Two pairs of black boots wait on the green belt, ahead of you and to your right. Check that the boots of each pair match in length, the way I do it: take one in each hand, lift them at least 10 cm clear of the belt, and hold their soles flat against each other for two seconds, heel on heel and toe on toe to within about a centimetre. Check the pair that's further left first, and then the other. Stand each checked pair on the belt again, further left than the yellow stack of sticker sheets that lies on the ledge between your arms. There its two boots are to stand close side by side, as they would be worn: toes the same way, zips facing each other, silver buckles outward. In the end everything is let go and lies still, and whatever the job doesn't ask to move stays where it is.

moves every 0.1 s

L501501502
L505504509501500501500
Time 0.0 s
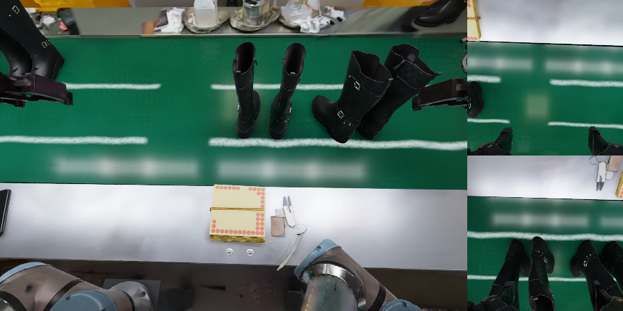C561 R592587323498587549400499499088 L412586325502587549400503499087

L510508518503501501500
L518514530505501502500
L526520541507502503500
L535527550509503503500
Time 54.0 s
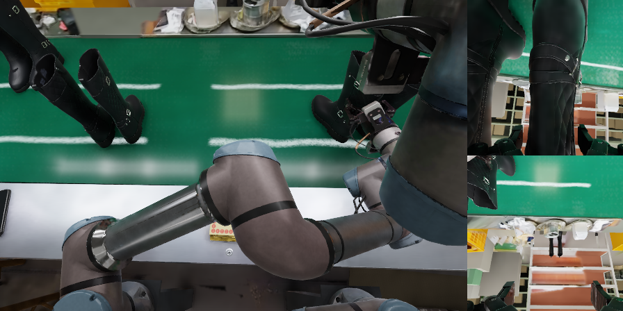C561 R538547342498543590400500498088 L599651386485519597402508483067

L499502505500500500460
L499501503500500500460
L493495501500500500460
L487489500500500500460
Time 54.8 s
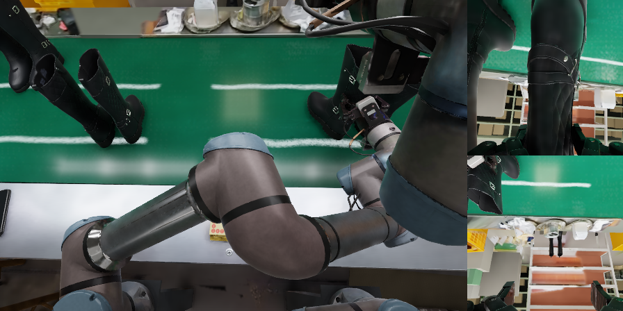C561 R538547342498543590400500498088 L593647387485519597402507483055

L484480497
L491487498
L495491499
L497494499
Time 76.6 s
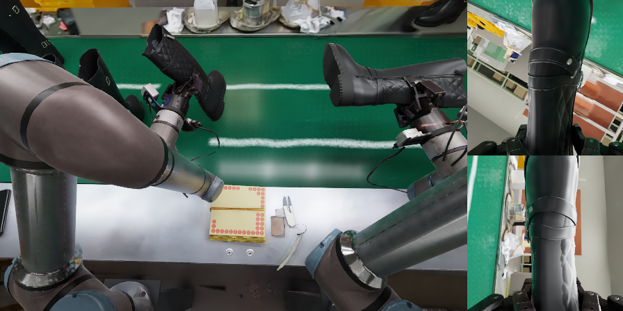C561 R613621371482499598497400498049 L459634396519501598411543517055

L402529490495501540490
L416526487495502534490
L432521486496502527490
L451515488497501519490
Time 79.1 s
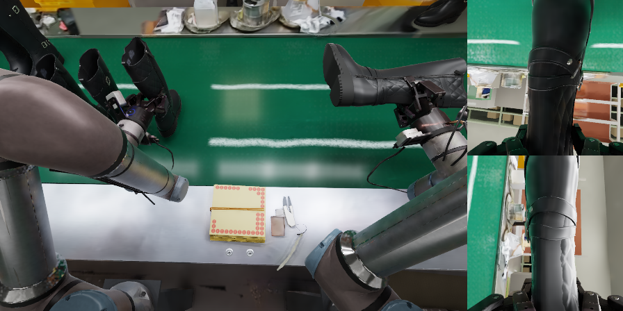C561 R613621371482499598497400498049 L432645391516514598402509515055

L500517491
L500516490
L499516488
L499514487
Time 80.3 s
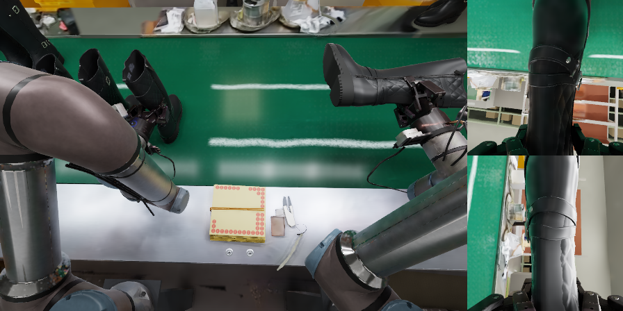C561 R613621371482499598497400498049 L432651385516513598401509515062

L497493483499500500520
L494483470499500500506
L492468453
L489458440
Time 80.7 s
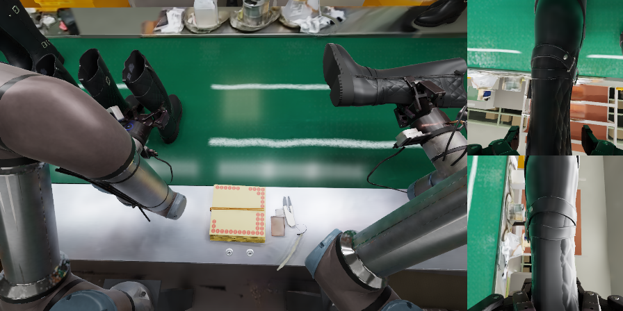C561 R613621371482499598497400498049 L431648379516514598401509514075

L489447436497498502500
L488439435494497503500
L489432439490495504500
L491448455491495504500
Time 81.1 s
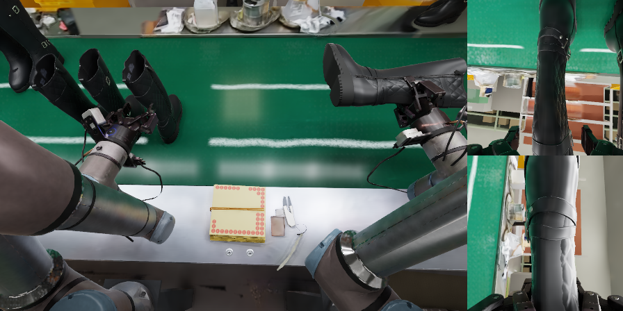C561 R613621371482499598497400498049 L429635366514517598401508513074

L491445457489494505500
L491442458487493505500
L492437457486493506500
L492447464488494505500
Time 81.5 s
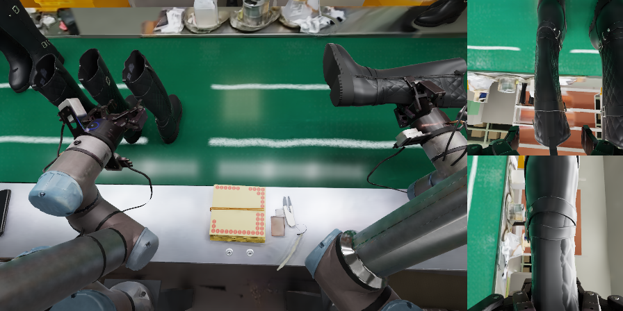C561 R613621371482499598497400498049 L428619355507528596400505506074

L491443461487494505500
L490437458487493506500
L491445463489494505500
L492453468491495504500
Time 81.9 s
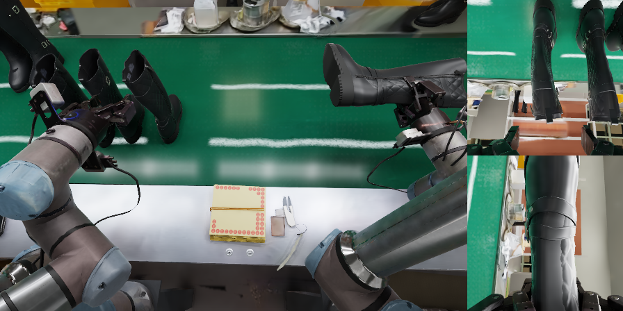C561 R613621371482499598497400498049 L427608348502537593400503501074

L493467477493496503500
L495479485496498502500
L497489492
L499495496
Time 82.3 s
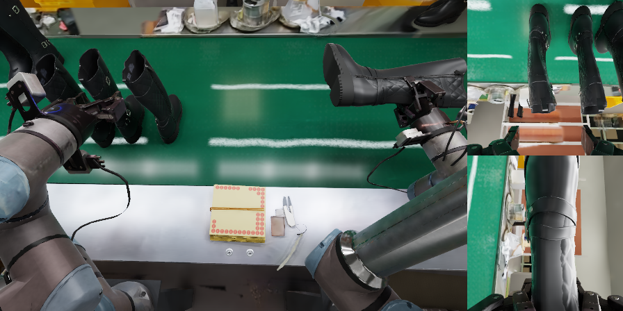C561 R613621371482499598497400498049 L425600342498542591400500498074

L500498498
hold
hold
hold
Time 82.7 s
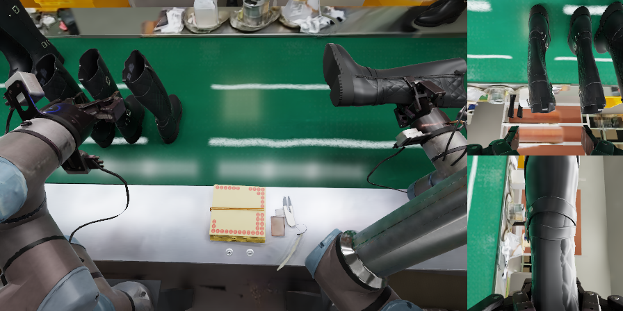C561 R613621371482499598497400498049 L425600342498542591400500498074

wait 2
R499501502
R497501507500500498490
R492502516501500496490
R486503527501501492490
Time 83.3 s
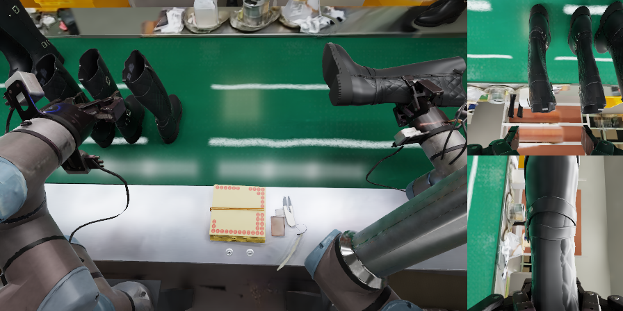C561 R612621373482499598496400498049 L425599342498542591400500498074

R479505539501501489490
R470507549501502485490
R459509559500502482490
R447512566500502479490
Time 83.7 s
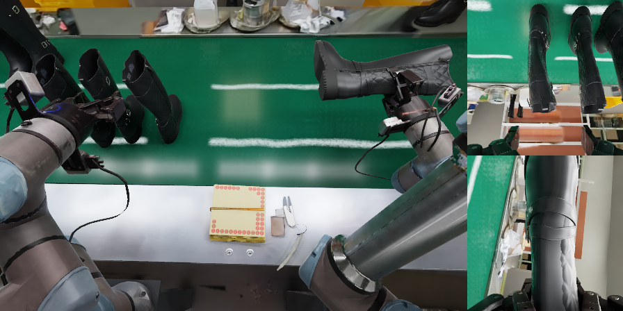C561 R606622384483500599484401497049 L425599342498542591400500498074

R434515571500502476490
R420518574499502473490
R405521574498502470490
R390523570498501467490
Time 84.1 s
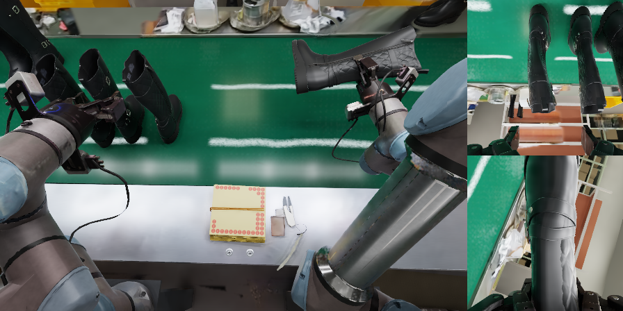C561 R588626401485504599463407498049 L425600342498542591400500498074

R411519552498501474490
R400520546498500472490
R389522539497500470490
R370524534497499466490
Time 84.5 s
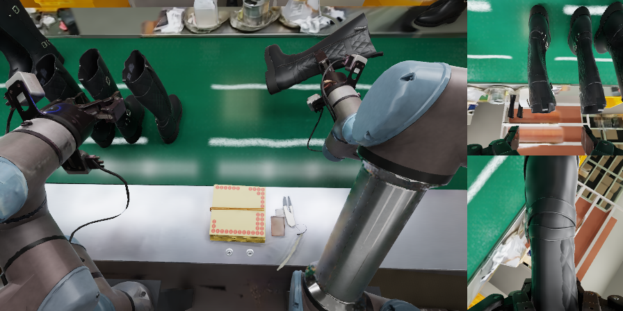C561 R563631413487509599442419500049 L425600342498542591400500498074

R394520524497499472490
R383520515497499470490
R376521505497498467490
R400516501498499474490
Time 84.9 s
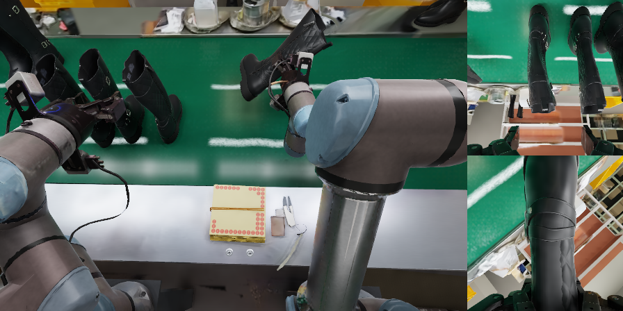C561 R538636417489513598425434501049 L425600342498542591400500498074

R389517492498498471490
R382517483498498469490
R371517472498497466490
R397513475499497472490
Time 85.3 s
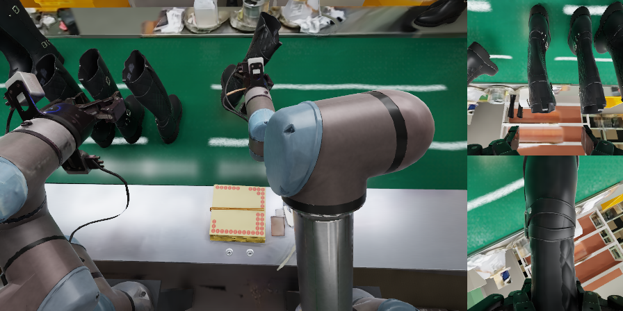C561 R507641414491518598409458500049 L425600342498542591400500498074

R397512467499497472490
R401511461499497472490
R401510455500497472490
R405509451500497473490
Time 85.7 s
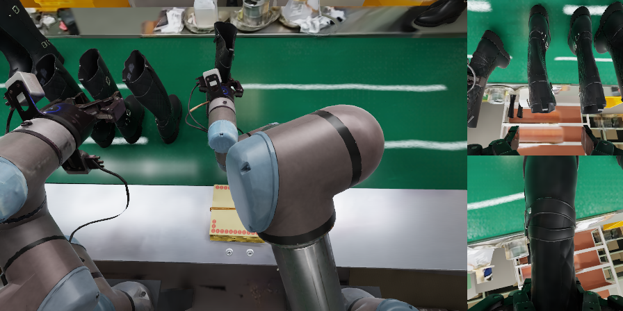C561 R486643406493520598403477498049 L425600342498542591400500498074

R416507452500497475490
R432505458500497480490
R451503468500498485490
R469502479500499490490
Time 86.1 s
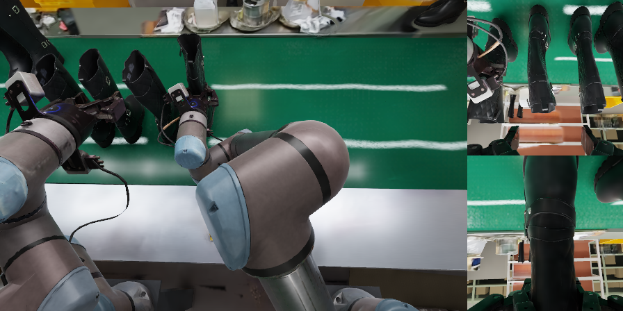C561 R466645394495521598400498495049 L425600342498542591400500498074

R482501488500499494490
R490501494
R495500497
R497500499
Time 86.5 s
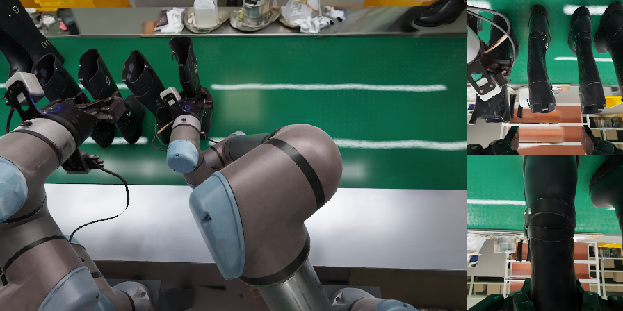C561 R463645392495521598400502495049 L425600342498542591400500498074

hold
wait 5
R499501499
R498503498501500501490
R494506495
